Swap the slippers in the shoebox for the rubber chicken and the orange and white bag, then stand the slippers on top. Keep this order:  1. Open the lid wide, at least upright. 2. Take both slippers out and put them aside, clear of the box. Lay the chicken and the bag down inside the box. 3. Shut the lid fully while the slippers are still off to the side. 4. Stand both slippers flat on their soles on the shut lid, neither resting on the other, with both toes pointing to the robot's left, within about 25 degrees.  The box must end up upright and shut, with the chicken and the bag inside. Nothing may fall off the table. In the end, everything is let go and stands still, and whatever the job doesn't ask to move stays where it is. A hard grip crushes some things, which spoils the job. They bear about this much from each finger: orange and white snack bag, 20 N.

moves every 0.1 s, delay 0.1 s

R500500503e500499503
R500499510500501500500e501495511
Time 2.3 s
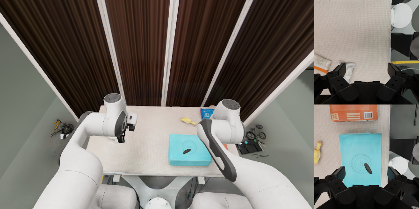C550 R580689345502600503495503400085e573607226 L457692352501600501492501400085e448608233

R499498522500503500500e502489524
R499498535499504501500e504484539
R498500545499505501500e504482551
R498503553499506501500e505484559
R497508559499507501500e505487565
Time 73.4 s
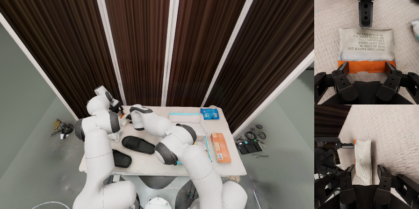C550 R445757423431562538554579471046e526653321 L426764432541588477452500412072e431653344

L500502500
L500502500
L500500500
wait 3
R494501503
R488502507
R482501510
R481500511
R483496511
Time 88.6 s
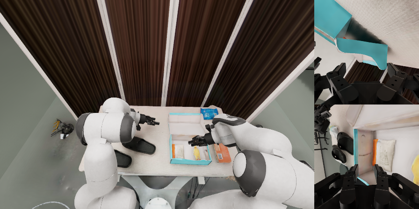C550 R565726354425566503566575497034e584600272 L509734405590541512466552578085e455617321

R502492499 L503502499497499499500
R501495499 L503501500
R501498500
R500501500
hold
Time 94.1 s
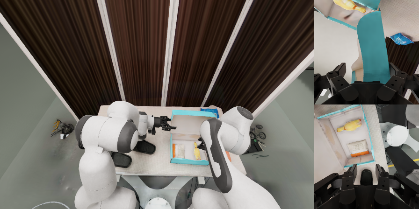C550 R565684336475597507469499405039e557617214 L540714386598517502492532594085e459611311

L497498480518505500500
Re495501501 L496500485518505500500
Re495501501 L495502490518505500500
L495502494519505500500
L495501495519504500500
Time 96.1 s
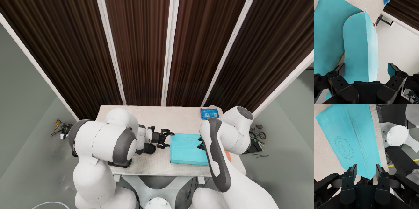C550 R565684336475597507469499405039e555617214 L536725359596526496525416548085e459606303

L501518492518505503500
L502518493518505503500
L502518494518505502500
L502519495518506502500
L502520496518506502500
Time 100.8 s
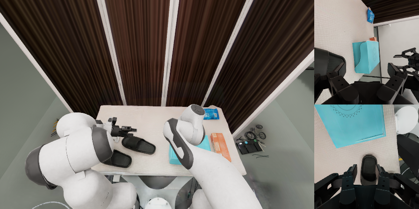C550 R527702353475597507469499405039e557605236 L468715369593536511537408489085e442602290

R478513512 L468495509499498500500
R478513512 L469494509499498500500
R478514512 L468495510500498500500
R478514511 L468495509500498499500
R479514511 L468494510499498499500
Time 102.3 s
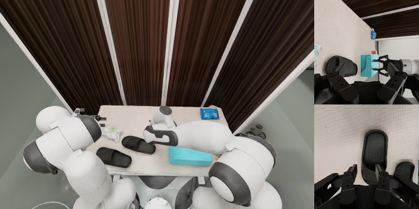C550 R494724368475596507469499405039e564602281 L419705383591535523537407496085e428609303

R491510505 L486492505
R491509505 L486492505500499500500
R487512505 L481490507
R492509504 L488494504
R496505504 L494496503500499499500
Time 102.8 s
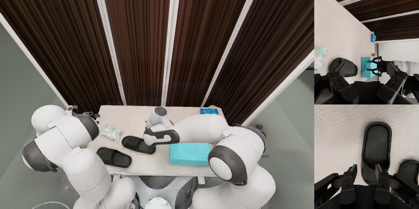C550 R488730371475596507469498405039e567606294 L409700386590535525537407498085e425611305

R494504502 L494496504
R494507501 L492494504
R496507502 L493495503
R497505503 L495497503
R495504502 L495496502500499499500
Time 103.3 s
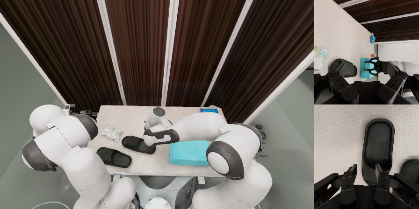C550 R486733372475597507469499405039e567608298 L406697387590535526536407498085e424612306

R494504502 L494495503
R497504501 L495497502
R499502501 L498499502
hold
hold
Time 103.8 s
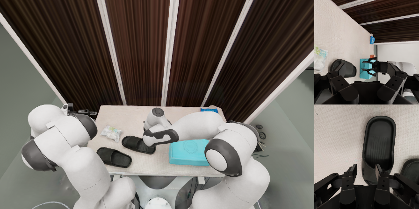C550 R484734373475597507469499405039e567609300 L404696388590534527536407499085e423612306

hold
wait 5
R497513501
R494526502500501500500
R491536503
R492533505
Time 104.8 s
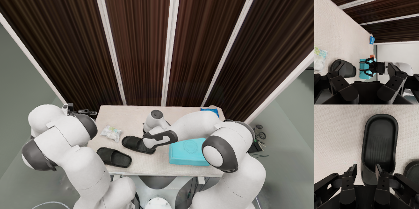C550 R483741372475597507468499405039e565612304 L404696388590534527536407499085e423612306

R493528506
R492528504
R493525503
R494521504
R497509504
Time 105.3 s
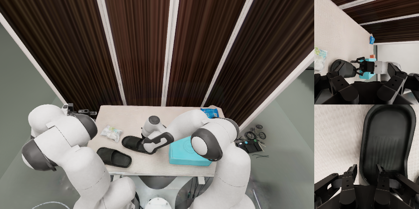C550 R479756374475597507468499405039e560620314 L404696388590534527536407499085e423612306

R498502502
R500498501500500500461e497498497
R501499500500500500461
R500499500500500500465
R501500500500500500475
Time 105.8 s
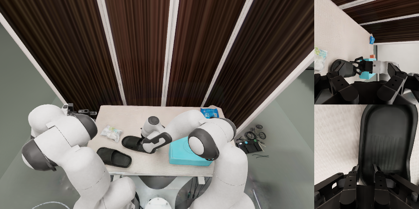C550 R479757374475597507468499405020e558621315 L404696388590534527536407499085e423612306

R501500500500500500485
R500500500500500500494
R499500500500500500495
R499500500500500500495
R500490500500500500495
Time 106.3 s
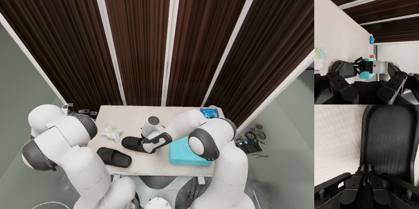C550 R479757374475597507468499405005e558621314 L404696388590534527536407499085e423612306

R500480500
R501466500
R501461499
R501464498
R501470498
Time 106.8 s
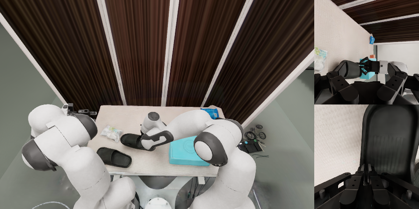C550 R479744375475597508468500405005e561615309 L404696388590534527536407499085e423612306

R501485498
R501495499e497497494
R500502499e496500498
hold
R500498501
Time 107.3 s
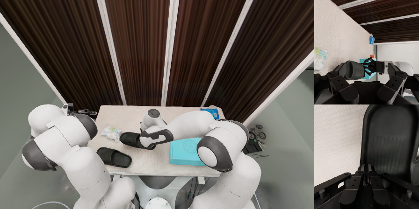C550 R479739374475597507468499405005e562612304 L404696388590534527536407499085e423612306

R501498501
hold
hold
hold
hold
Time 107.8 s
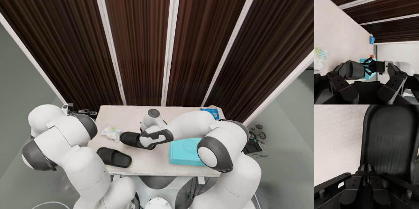C550 R479738374475597507468499405005e562611302 L404696388590534527536407499085e423612306

hold
R508487498500499500495
R516473496501498500495
R524467493501497500495
R525473490500497500495
R526483490499497500495
R529484492
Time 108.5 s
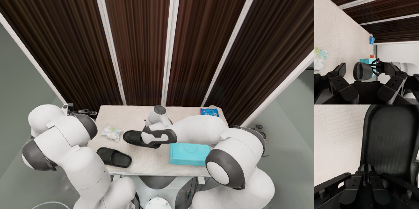C550 R488726372475597507472500404005e564605289 L404696388590534527536407499085e423612306

R530486490500497500495
R530488489501497500495
R531490490500497501495
R532491491500497501495
R532492490500497501495
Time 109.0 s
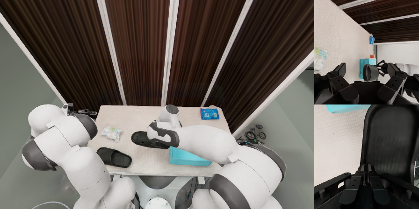C550 R504720367475597507476500403005e562601271 L404696388590534527536407499085e423612306

R532493490501497500495
R532494489
R532494490500498500495
R533496490500497500495
R532497490500497500495e506500482
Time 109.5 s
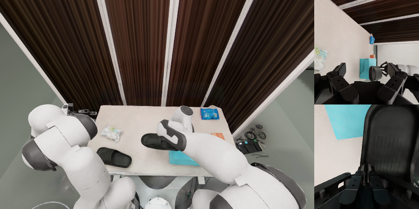C550 R522717362475597506480501402005e561600258 L404696388590534527536407499085e423612306

R532497490501497501495
R532497490501497500495
R533498490500497500495
R532499490
R534500491500497500495
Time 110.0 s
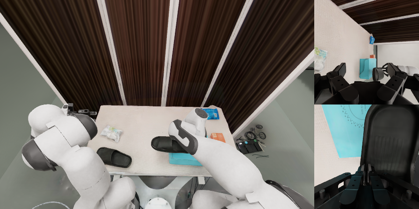C550 R538716357474597506485502401005e563601249 L404696388590534527536407499085e423612306

R535501490501497500495
R533502489500497500495
R534503490500497500495
R533505491500497499495
R533507491501497500495
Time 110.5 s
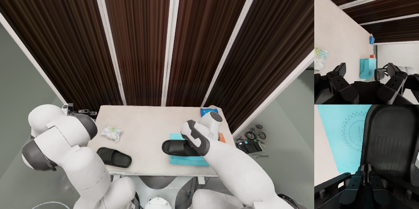C550 R556717352474596505489502401005e563601244 L404696388590534527536407499085e423612306

R531512490
R530516491500497500495
R521522495
R512526499
R504523501
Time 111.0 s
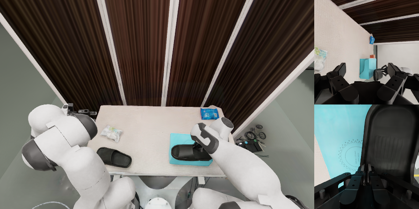C550 R569725348474596504493502400005e565601247 L404696388590534527536407499085e423612306

R501517501
R499507502
R500503502
R500500502501499500524
R500500502501499500524
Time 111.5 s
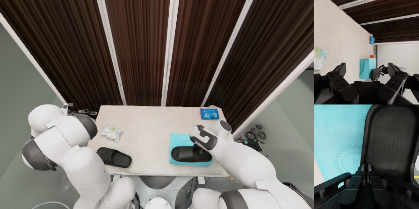C550 R570730348474596504493502400006e567600253 L404696388590534527536407499085e423612306

R500500501500500500522
R500501500500500500513
R503490500
R506478499
R507468498500500500510
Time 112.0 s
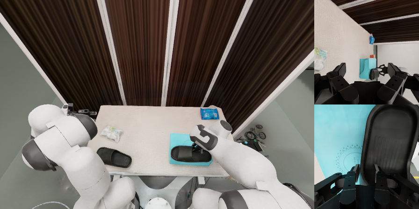C550 R570728348474596505494503400029e566600251 L404696388590534527536407499085e423612306

R506468496499500500510
R505467497499500499507e485508477
R505461499e484509478
R504462499
R502470498
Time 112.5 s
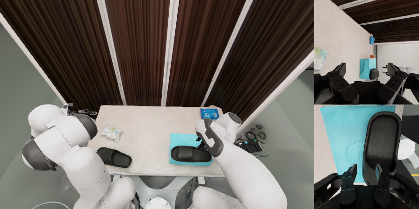C550 R573712348474596505494504400039e561603239 L404696388590534527536407499085e423612306

R502488498
R502497498
R501502498
hold
hold
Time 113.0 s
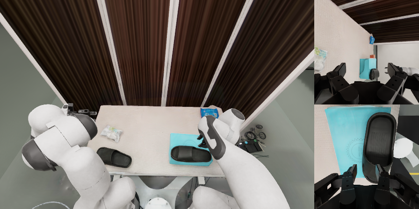C550 R573705348474596504494503400039e559605235 L404696388590534527536407499085e423612306

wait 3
R500500501e501499501
R498501504499501499500e503498504
R494502508498501498500e506496509
R490504513497501496500e509494515
R486505517497502495500e511492519
R482506519497503495500e512492522
R477506522497503494500e512492526
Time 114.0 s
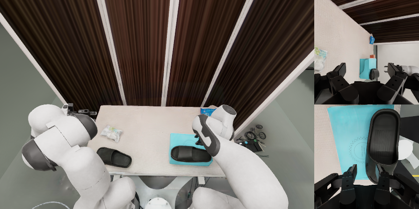C550 R569706352481598502491500400039e562603241 L404696388590534527536407499085e423612306

R472508525498503493500e512492530
R466509527499503493500e511493534
R458511527499503494500e509495537
R452512527500503494500e506496540
R444514527502502495500e503498542
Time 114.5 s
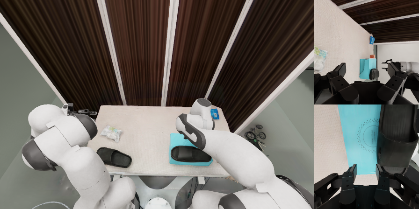C550 R554710363491600500486499401039e567600254 L404696388590534527536407499085e423612306

R437516523503502496500e500501542
R430517518503503498500e497503542
R425517513503503499500e494506543
R420518507503502501500e490508541
R419519500503502503500e487510539
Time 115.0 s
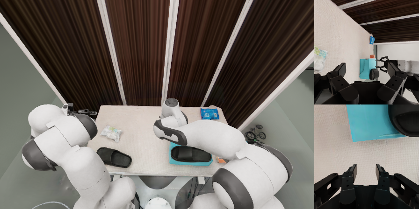C550 R515719373496600506481505402039e565601276 L404696388590534527536407499085e423612306

R418518495503502504500e485512536
R419518488502502505500e483514534
R420517482501503506500e481515531
R425517477500503507500e480516527
R433515475500502506500e480516523
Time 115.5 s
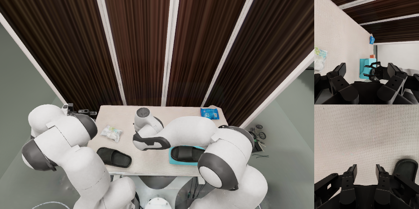C550 R473727366487599510477507403039e557607292 L404696388590534527536407499085e423612306

R439513473499502506500e481516520
R446511474498502506500e482515517
R455510476498502505500e485513514
R466509480498502504500e487511511
R476506485499502503500e491508507
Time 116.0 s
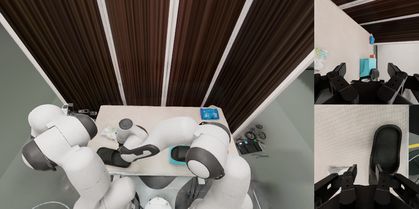C550 R444733351477597508474502404039e548614300 L404696388590534527536407499085e423612306

R487503493e495505504
R495502499e498503503
R499502501
R500502501
R500502501
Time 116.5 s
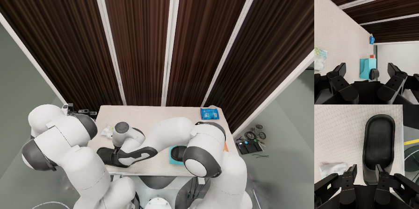C550 R439734348475597508472501404039e546616302 L404696388590534527536407499085e423612306

R500502501
R500502501
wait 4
R498513501
R495526502
R493535502499499501500
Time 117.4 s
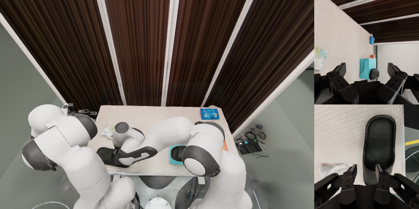C550 R439737348476597507472500404039e545617303 L404696388590534527536407499085e423612306

R492533503
R493528504
R491528503
R492525502
R494520503
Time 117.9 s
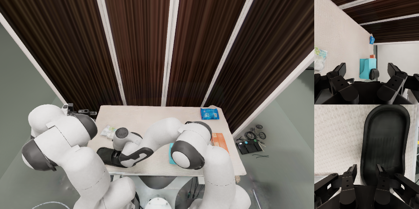C550 R436754349475597506473499404039e538626310 L404696388590534527536407499085e423612306

R497508503
R498501501
R499498500501500500461
R500499500501500500461
R501499500500500500464
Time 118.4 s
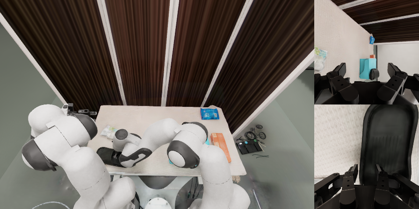C550 R434757350475597507473500404031e536630312 L404696388590534527536407499085e423612306

R501499500500500500475
R501501500500500500484
R500501498500500500494
hold
hold
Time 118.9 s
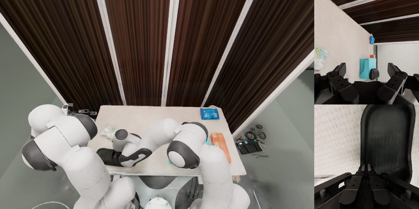C550 R435757350475597507473500404003e536629311 L404696388590534527536407499085e423612306

R500490499
R500480499
R500466500
R501459501
R501463501
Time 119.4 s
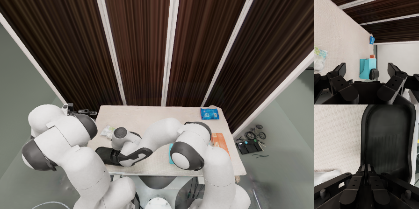C550 R434748350475597507473500404003e538625309 L404696388590534527536407499085e423612306

R500469500
R499484500
R500495501
hold
R499500502
